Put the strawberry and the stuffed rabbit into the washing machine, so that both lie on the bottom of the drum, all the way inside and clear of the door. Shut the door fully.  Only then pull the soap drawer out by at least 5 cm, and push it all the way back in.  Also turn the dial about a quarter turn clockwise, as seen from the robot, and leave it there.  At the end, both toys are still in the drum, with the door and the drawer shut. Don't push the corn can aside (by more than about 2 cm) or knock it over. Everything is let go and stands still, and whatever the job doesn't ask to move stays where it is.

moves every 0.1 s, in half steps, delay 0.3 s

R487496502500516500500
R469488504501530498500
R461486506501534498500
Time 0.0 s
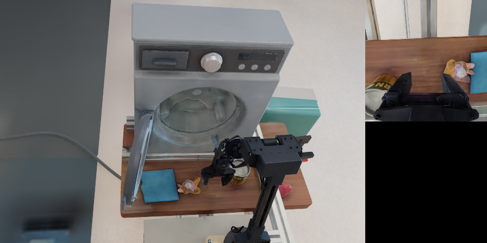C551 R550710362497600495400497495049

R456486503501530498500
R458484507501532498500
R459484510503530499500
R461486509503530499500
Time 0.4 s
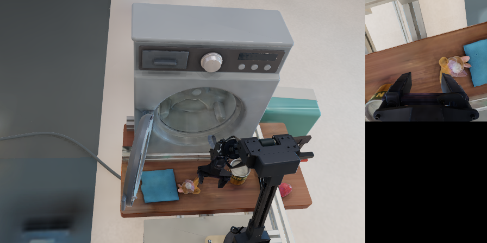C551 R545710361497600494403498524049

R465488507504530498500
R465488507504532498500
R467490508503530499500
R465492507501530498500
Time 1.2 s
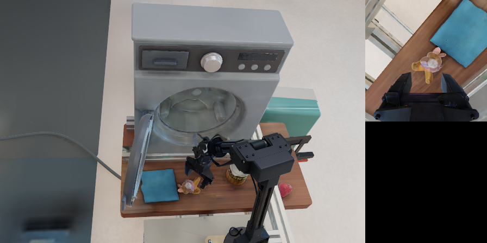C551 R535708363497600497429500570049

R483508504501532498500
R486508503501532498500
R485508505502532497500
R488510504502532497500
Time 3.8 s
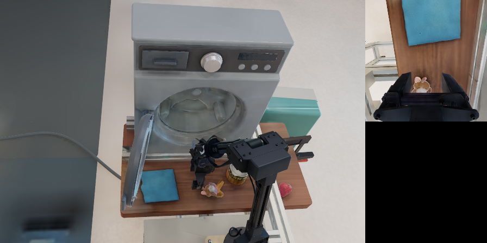C551 R538709363499600500496500600049

R532498494500504500500
R520498494
R512504496
R508510495
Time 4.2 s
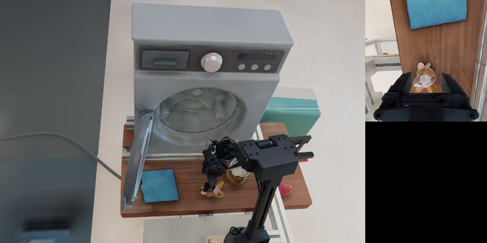C551 R545709362500600499499501600049

R509514494500502500500
R509516494
R508518491500502500500
R507518488
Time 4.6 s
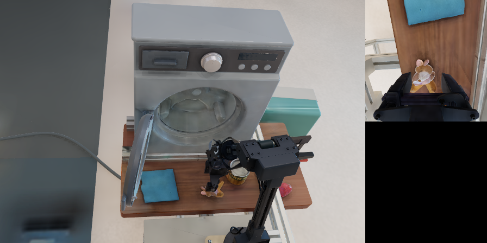C551 R546709363499600502499498600049

R506510490
R507504493
R506502494
R504502493
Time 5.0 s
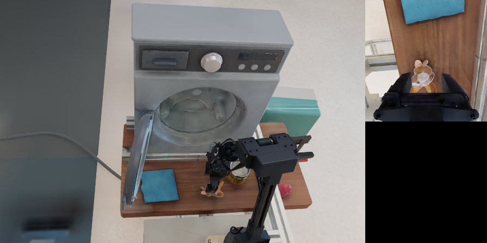C551 R547712363499600502500498600049

R505504492
R503502495
hold
hold
hold
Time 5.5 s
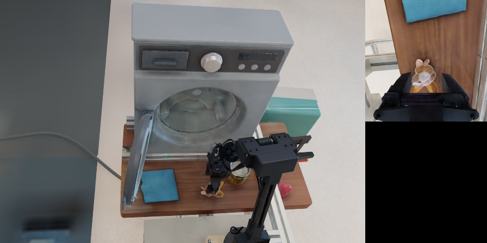C551 R547712362499600502501498600049

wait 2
R502518501497502501500
R501532506
R501538503
R498522503
R498518503
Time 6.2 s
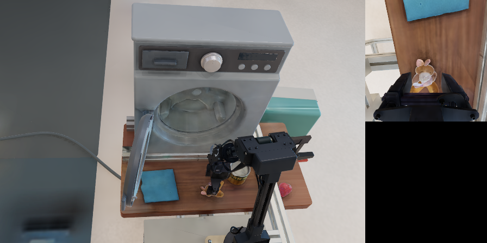C551 R548715362500600500500500600049

R497516508
R499518506
R498514511
R496514510
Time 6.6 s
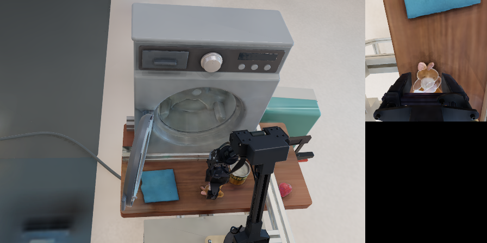C551 R548720361500600498500502600049

R496514510
R496514510
R496508510
R496502510
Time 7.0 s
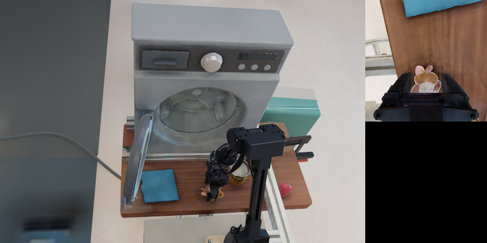C551 R548723361500600498500502600049

R497500508
R496500510
R496498510
R496498510
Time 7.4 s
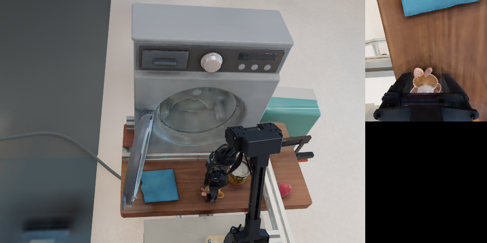C551 R548724361500600498500502600049

R499498506
hold
hold
hold
hold
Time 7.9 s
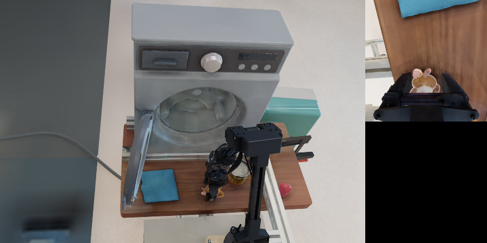C551 R548724362500600499501501600049

hold
R500500500502502501460
R500500500500500500460
R500500500500500500460
R500500500500500500463
R500500500500500500463
R500500500500500500464
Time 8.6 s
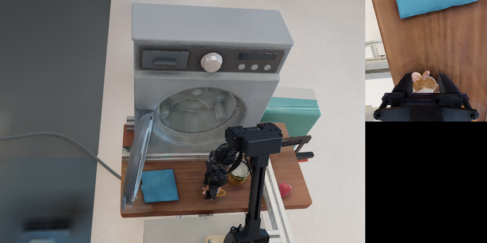C551 R548724362499600500501500600038

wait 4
R499480497504484498490
R499460497507468497490
R498450496508460495490
R498446496509460496490
R494450499508460498490
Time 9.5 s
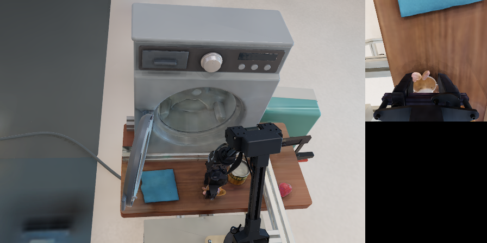C551 R548722364500600502492498600037

R490454501507460497490
R488456509508460495490
R484456514509460496490
R480458521509460496490
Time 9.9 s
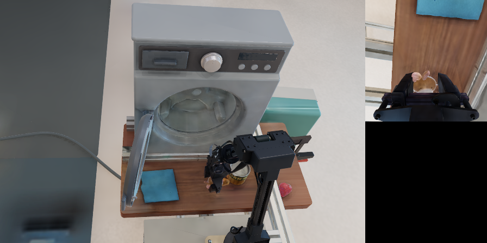C551 R548713364501600507470493595037

R476460527509460496490
R470462538511458497490
R470464538511458497490
R468466539511460497490
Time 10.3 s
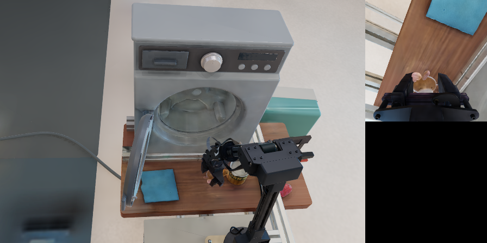C551 R545706367501599512442491581037

R468466539509462496490
R469470542509460496490
R470474540509460496490
R475480541508462498490
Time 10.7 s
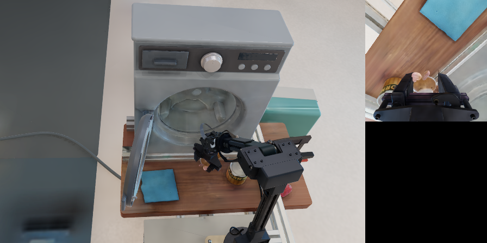C551 R540700375499598518422488561037

R474482542508462498490
R478492543507464497490
R482496543505462496490
R486502545505462496490
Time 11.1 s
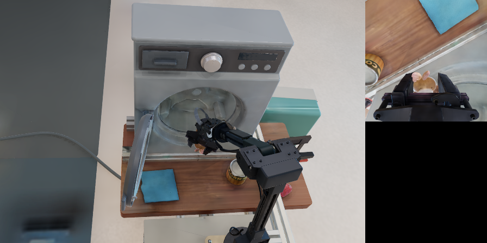C551 R535693385495596526407486534037

R488504546506464499490
R489508548506466499490
R494508551505466496490
R494508548505468496490
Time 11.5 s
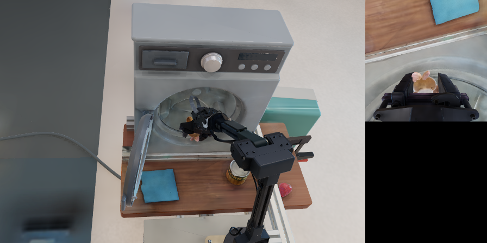C551 R530693394489595529401488504037

R494508541506472499490
R495510530503478499490
R500512523500488500490
R499514516500494500490
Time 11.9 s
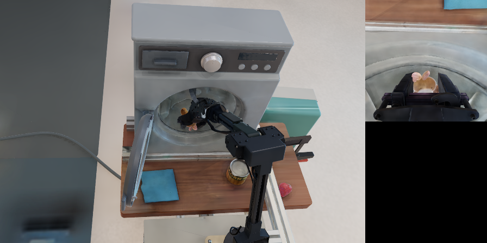C551 R529694403485594531402491480037

R500514512
R498514511497496501490
R495512511500494500490
R499514509
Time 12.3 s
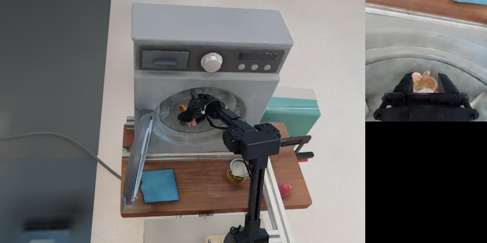C551 R529696407484594530404492474037

R497512508500496500490
R499506506
R501504503
hold
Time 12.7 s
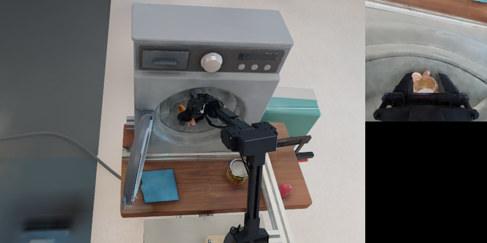C551 R528698409483594530405493470037

hold
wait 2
R499502497499500502514
R500500500500500500513
R500500500500500500511
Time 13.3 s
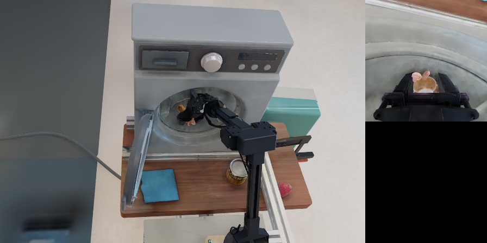C551 R528698410483594530405492470037

hold
hold
hold
hold
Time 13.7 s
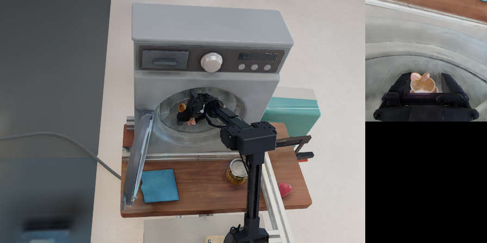C551 R528698410482594530405492470048

R501476498507500500500
R502454497513500501500
R500436493527500502500
R501428484536500503500
R510448457520508503500
R521468436503516502500
R523480437498518503500
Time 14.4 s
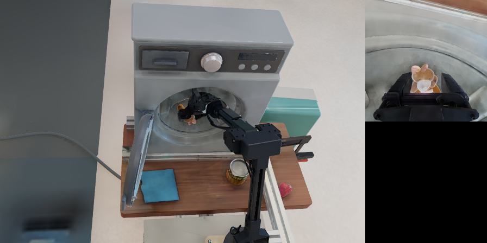C551 R529690409481588543405494471048

R525480440495518504500
R533486436492520505500
R537488433491520504500
R548496442491522504500
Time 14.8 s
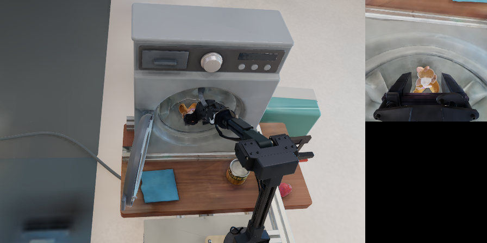C551 R534686398485588544402492482048

R559504450489526503500
R561506455489526503500
R563510466491524504500
R568514474490524505500
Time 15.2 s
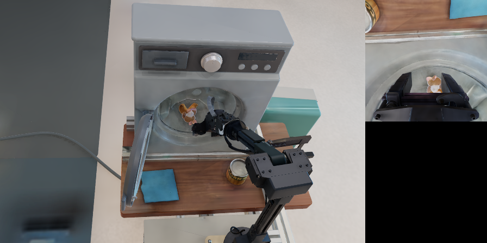C551 R542685387489591541401489496048

R575520474488524504500
R548512480492516502500
R545514481492516505500
R555518480490518505500
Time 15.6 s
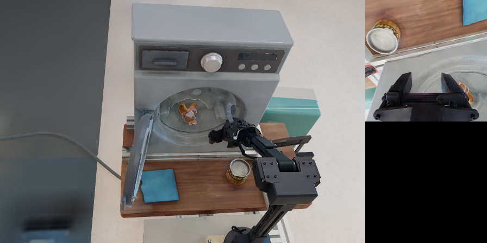C551 R555688383493593536402487513048

R571522476488524504500
R548514483493518503500
R545518481491516504500
R554524477488518504500
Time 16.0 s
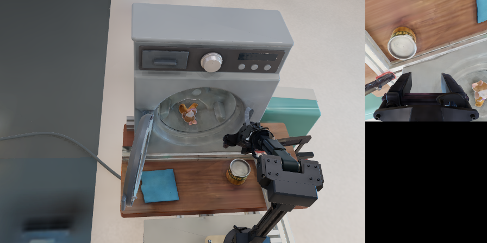C551 R566689381495594534404486525048

R570526475487524506500
R544516483491516504500
R543516484491516504500
R556520483491518504500
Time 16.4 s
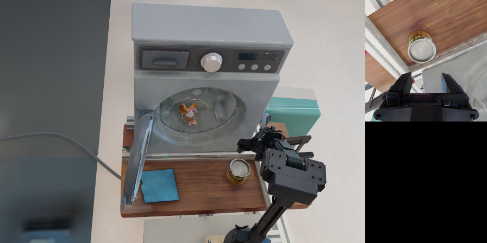C551 R576693376497596528408486537048

R572522483490522505500
R548514487493516503500
R545514488493516503500
R556516485491518504500
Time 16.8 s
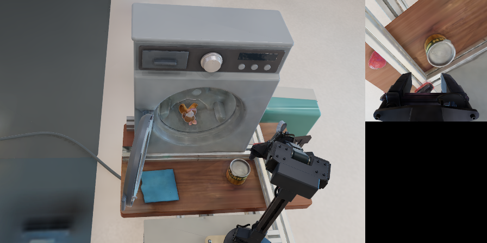C551 R587697373497598522414486549048

R570520482488522504500
R549514486492516502500
R545518488493516503500
R552522485491520504500
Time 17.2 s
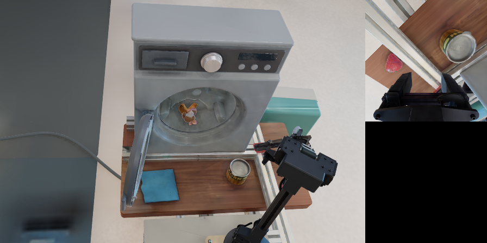C551 R597700371497599517420487559048

R559526485489522503500
R542518486492514502500
R524522491491518504500
R514528492488522504500
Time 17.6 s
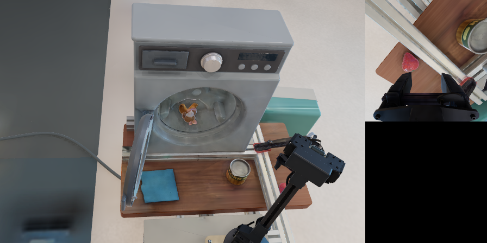C551 R605703369497599513427489567048

R512528496490520505500
R507516497493512503500
R504514498494510501500
R500514500494510501500
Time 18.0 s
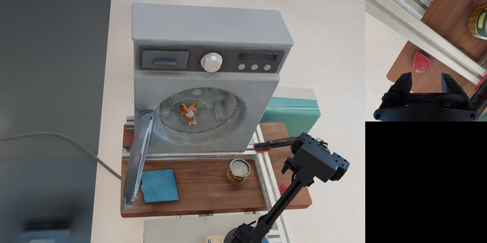C551 R610709367495600506438492578048

R498516499494510501500
R498514499494510501500
R499514502494510501500
R499516502494508501500
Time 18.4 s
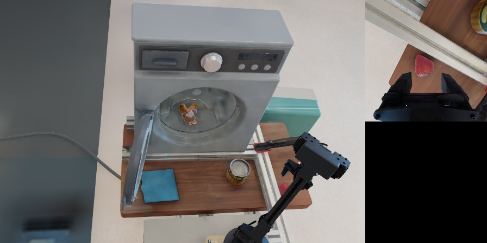C551 R611712367494600503444494583048

R500512500494506501500
R500506500
hold
hold
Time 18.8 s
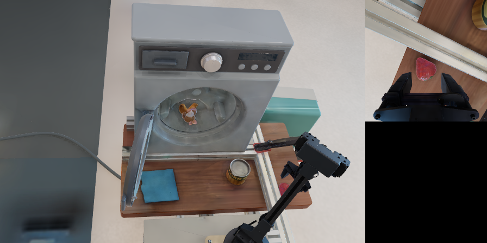C551 R611714366492600501450496587048

hold
hold
hold
hold
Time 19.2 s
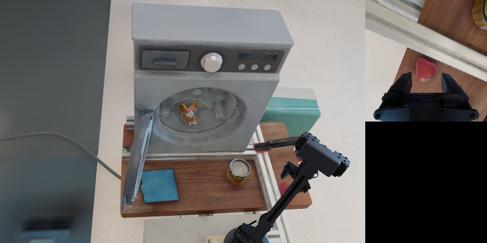C551 R611715366492600501450496587048

R500514504
R500526504
R496530502
R497518505
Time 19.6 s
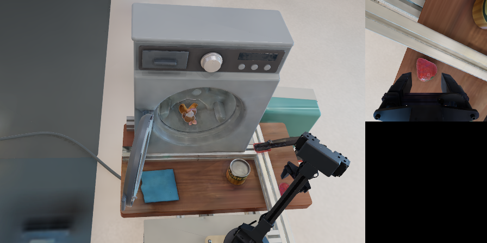C551 R611715366492600500451496587048

R499514506
R500516507
R499518506
R499516506
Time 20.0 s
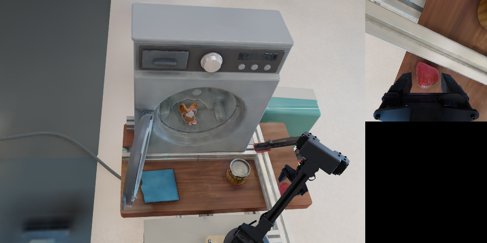C551 R611719366491600499451497587048

R499514506
R499516506
R500510504
R500504504
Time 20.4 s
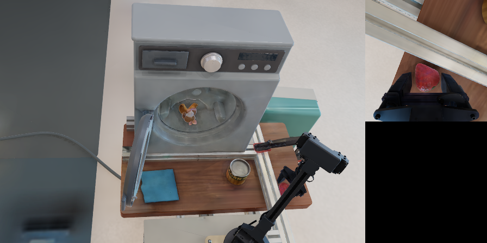C551 R611722366492600498450497587048

R500502504
R500502504
R498502503
R500500504
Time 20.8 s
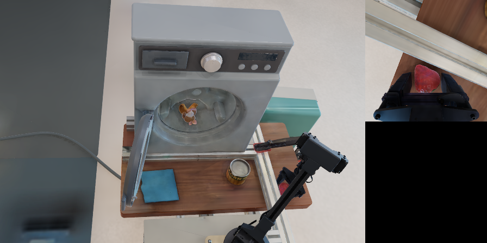C551 R611724366492600498450498587048

hold
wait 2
R499500502501500498460
R498500499500500500460
R497500498500500500464
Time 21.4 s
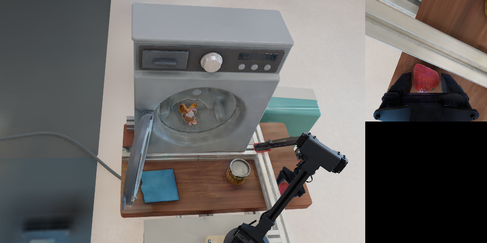C551 R611724367492600499450497587048

R498500499500500500464
R498500499500500500464
hold
hold
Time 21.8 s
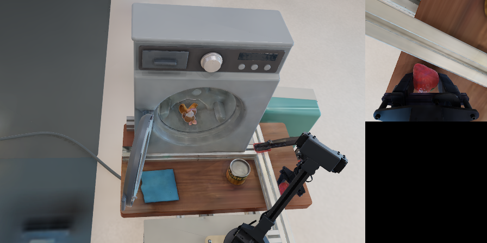C551 R611724367493600499450497587038

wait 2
R503474499500484496490
R506448499501470491490
R505438496500460488490
R506428494501460487490
R500434493501460487490
R496438495501462487490
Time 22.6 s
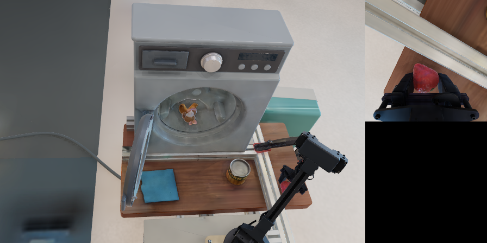C551 R612718368498600500438498579038

R487446499498460487490
R478452501498460487490
R465460504500460488490
R454466506500460488490
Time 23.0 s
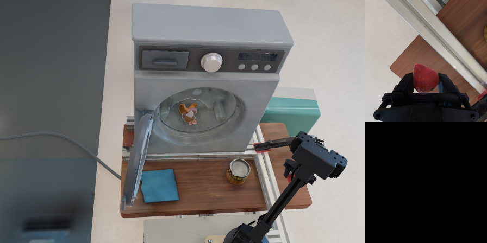C551 R612706368506600502420504560038

R444476510498458487490
R437480515500458486490
R432484519501458487490
R430484518501458487490
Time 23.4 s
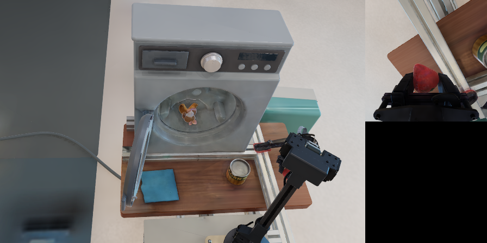C551 R603700369513599504408510538038

R433484517501458487490
R431484516501460487490
R430484518501460487490
R430486518501458487490
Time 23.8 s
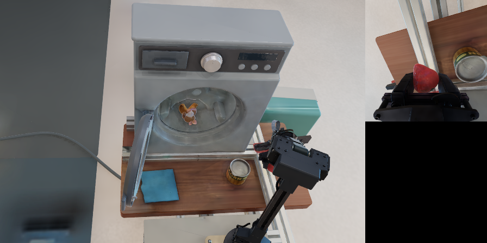C551 R590698373519598509402518510038

R431486516501458487490
R431486516501460487490
R431486516501460487490
R431486516501460487490
